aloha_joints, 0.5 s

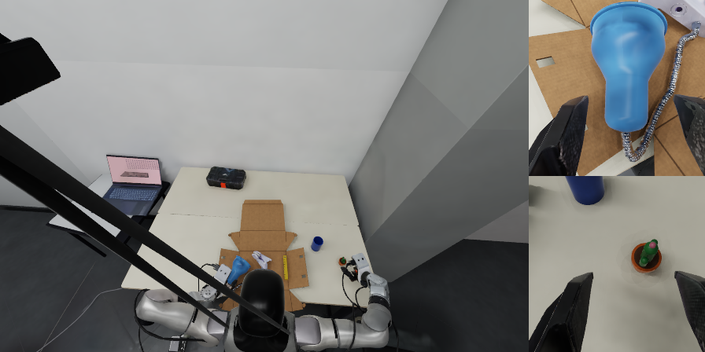R joints -8 -95 32 25 78 1 45, 274 -382 92, 65 30 -70, 39 -92 -2, 60. L joints 5 120 -44 -58 -76 -18 27, 196 150 99, 66 -33 -68, -46 -89 -2, 61. Camera -79 -15 1034, 69 4 -72, 5 -100 0
[0.089, 2.098, -0.763, -1.007, -1.328, -0.321, 0.468, 0.75, -0.147, -1.656, 0.567, 0.444, 1.360, 0.014, 0.788, 0.73]

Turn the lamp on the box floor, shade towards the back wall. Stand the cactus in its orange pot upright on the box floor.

[0.082, 2.095, -0.775, -1.011, -1.335, -0.306, 0.463, 0.75, -0.194, -1.614, 0.578, 0.562, 1.314, 0.043, 0.838, 0.73]
